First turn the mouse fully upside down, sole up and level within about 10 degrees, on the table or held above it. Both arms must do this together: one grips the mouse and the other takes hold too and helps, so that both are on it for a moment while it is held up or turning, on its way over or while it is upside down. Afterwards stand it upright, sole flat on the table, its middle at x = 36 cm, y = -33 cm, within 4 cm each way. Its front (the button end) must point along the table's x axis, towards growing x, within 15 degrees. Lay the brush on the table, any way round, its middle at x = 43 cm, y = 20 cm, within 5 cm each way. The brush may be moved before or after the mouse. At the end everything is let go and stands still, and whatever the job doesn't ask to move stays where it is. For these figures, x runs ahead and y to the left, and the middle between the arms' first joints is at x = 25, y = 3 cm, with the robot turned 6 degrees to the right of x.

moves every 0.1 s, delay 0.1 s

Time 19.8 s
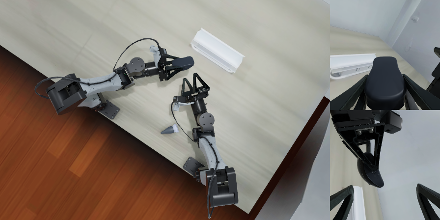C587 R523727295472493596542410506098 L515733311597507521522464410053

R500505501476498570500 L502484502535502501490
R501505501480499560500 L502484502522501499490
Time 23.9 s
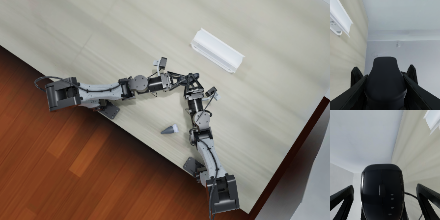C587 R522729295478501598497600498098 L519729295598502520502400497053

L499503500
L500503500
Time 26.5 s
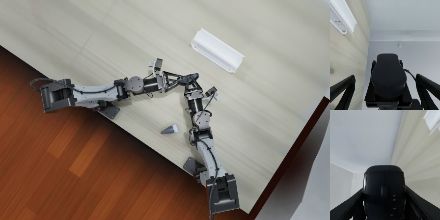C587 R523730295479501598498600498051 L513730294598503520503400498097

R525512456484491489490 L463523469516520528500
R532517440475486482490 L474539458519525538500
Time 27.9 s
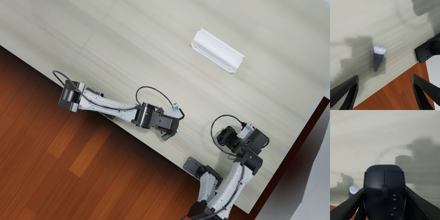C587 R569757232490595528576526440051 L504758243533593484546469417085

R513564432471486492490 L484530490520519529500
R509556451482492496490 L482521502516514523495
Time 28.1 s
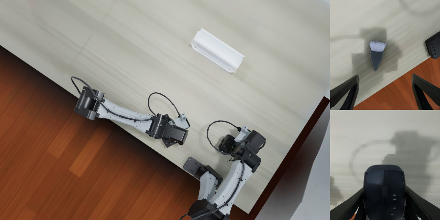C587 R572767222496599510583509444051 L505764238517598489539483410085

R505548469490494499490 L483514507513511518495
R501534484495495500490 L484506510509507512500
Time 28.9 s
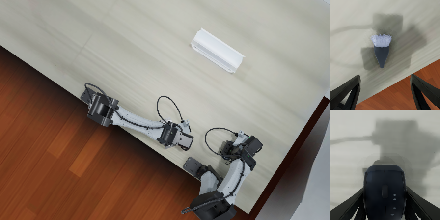C587 R578782215504600503586498450051 L502769237502600498531497405080

R482506485494501508490 L494501504503501504500
R483504486495501507490 L496500502
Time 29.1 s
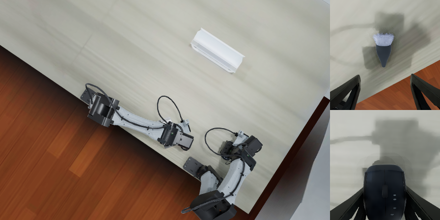C587 R578783215504600503587498450051 L501769238500600500530500405080

R486503489496501506490 L498500501
R490501492497501505490
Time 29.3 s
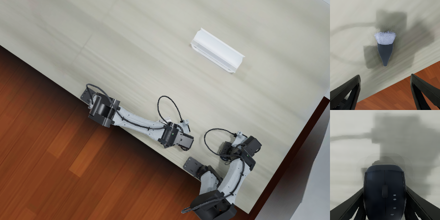C587 R576783213501600500587499450051 L501769238499600501530501404080

R495500496498501502490
R498499498
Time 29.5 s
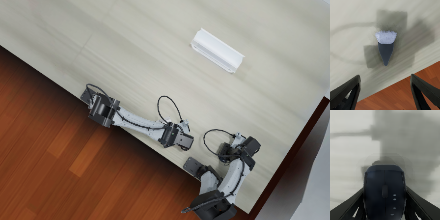C587 R575784212499600498586500450051 L500769239498600501529502404080

hold
hold
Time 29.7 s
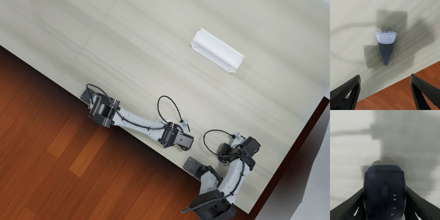C587 R574784211498600498586501450051 L500769239498600501529502404080

hold
hold
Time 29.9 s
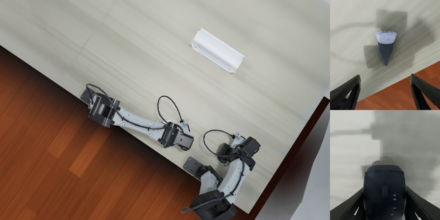C587 R574784211498600498586501449051 L500769239498600501529502404080

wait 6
R501502501 L503503500
R501503501 L506507501
R501506501 L511518502
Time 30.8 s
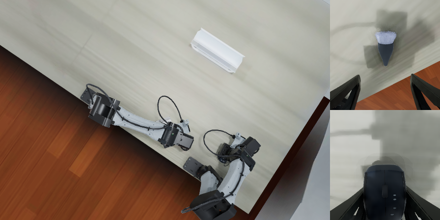C587 R574784211498600498586500449051 L501769238498600501529502404080

R500509501 L515528504
R499510500 L515535504
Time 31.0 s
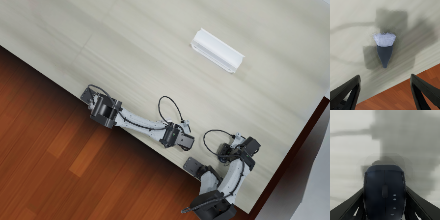C587 R574784211498600498586500449051 L501771238498600501529502404080

R499510500 L514539506499501499500
R500508500 L508537506
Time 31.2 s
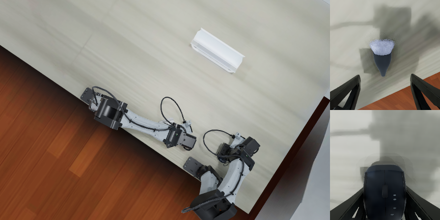C587 R574785211498600498586500449051 L504776238498600501528502404080

R500507500 L506533504
R499506500 L504524503
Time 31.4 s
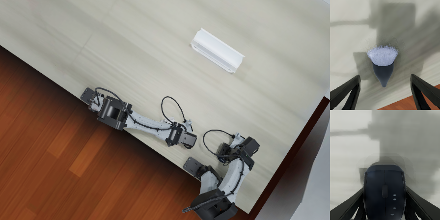C587 R574785211499600498586500449051 L505783239498600501528502404080

R499505499 L503517503
R498505499 L501511503
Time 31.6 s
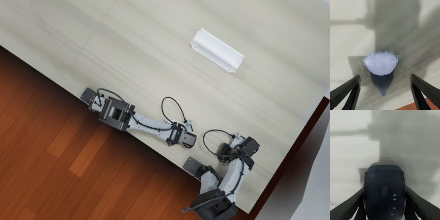C587 R575786211499600498586500449051 L506786239498600501527501404080

R498505499 L499508504
R498504499 L498506505
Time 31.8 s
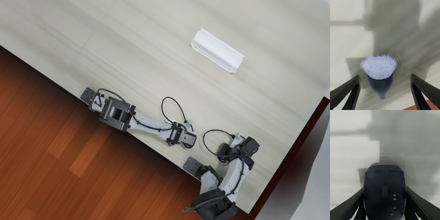C587 R574786211499600498586500449051 L507787238500600500527500404080

L496506505
L496506506
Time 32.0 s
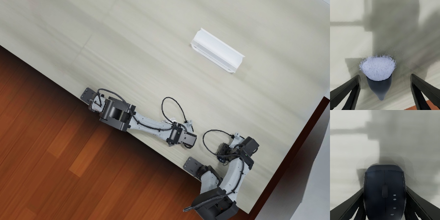C587 R574787211498600498586500449051 L507787238501600500527500404080

L495506506
L496505505
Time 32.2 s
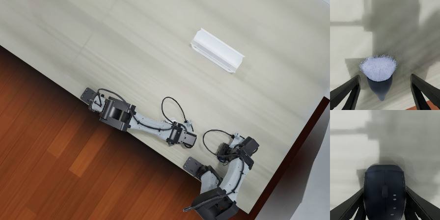C587 R574787211498600498586500449051 L507788239500600500527500404080

L497503502
hold
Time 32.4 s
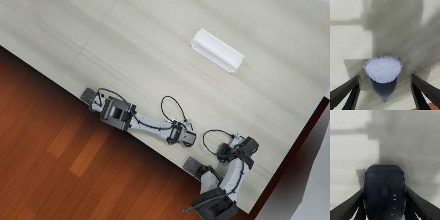C587 R574787211498600498586500449051 L506788239499600501528501404080

hold
hold
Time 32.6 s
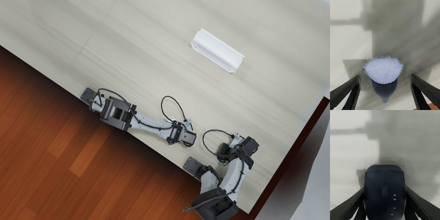C587 R574787211498600498586500449051 L506788240499600501528501404080

R500501500 L499500499500500500460
R500503500 L499500499500500500460
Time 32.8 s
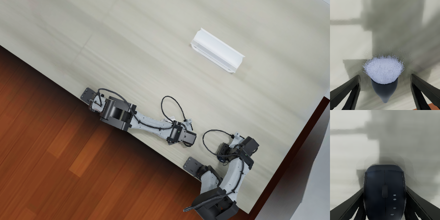C587 R574787211498600498586500449051 L506789240499600501528501404080

R500502500 L499494500500500500460
L499487500500500500460
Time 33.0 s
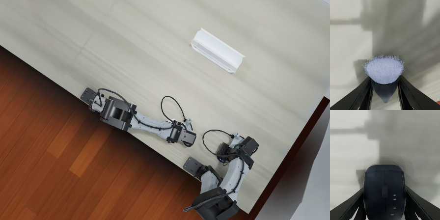C587 R574787211498600498586501449051 L506789240499600501528501404038

R501502500501500500536 L493470508500500500465
R500502500501500500536 L488454516500500500465
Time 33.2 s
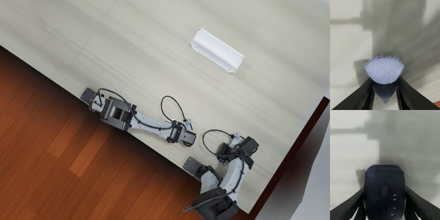C587 R574787211498600498586501449051 L505789240498600501528501404035

R500495500500500500529 L478442531499500498465
R501487500 L468437544499500497490
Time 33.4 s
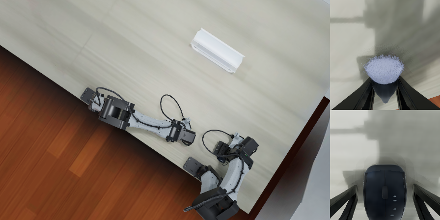C587 R574788211498600498586501449085 L503787241496600502528503404035

R502469501 L456449556
R503453502 L449464560
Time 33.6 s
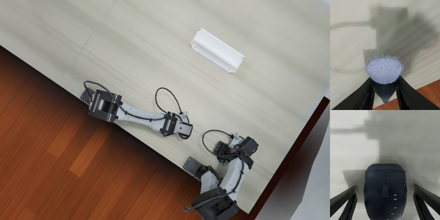C587 R574787211498600497586501449085 L499775250499600500530500404035

R502443501 L447481560
R497442496 L447490559501503501490
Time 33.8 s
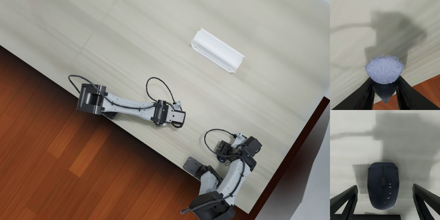C587 R575781212499600499586500449085 L493770258499600500531500405035

R492455492497500504500 L452500556500504499490
R490467490497500504500 L457508553500505498490
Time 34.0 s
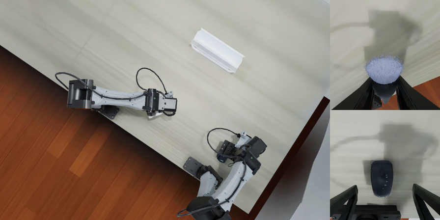C587 R577770214502600501586499449085 L481770270497600500533501406035

R490482490497500504500 L467518543500506497490
R492489493498500503500 L476525536501507496490
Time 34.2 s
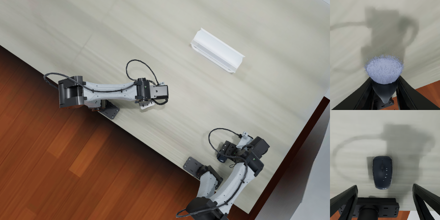C587 R576766213500600499586500449085 L472772279495600499534501406035

R496492496 L489528525501508495490
R499492499 L497529519502507494490
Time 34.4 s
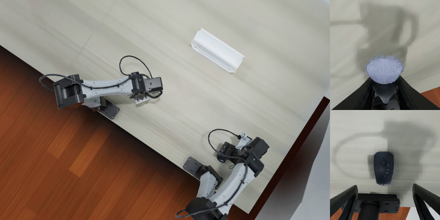C587 R575766212498600498586500449085 L468776283493600498533500406035

R501492500 L505524513502506493490
R501492501 L508522510502504493490
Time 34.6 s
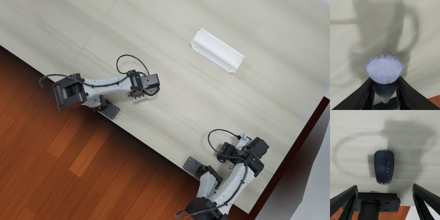C587 R574766212497600497586501449086 L464783287494600498531500405035

R501493500 L510515507502502494490
R500496499 L510510505502502494490
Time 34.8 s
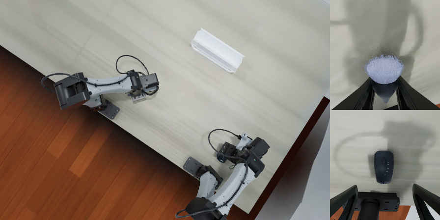C587 R575765212498600498586501449086 L464787287495600498529499404035

R499498499 L510503504502501495490
L508500504502501496490
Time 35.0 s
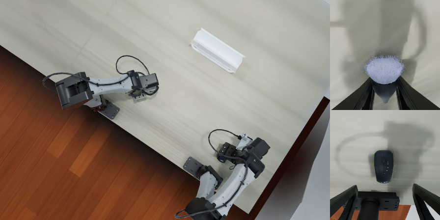C587 R575764212498600498586500449086 L465789288496600498528499404035

L506499503502500498531
L505499503502500498531
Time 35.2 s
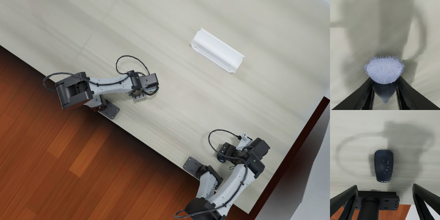C587 R575764211498600498586500449086 L465789288497600498528499404035

L505499503502500498527
L504498502
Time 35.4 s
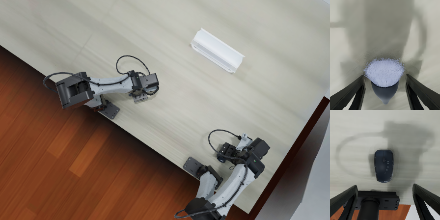C587 R574764211498600498586501449086 L465789288497600499528499404065

L503498502
L502498501
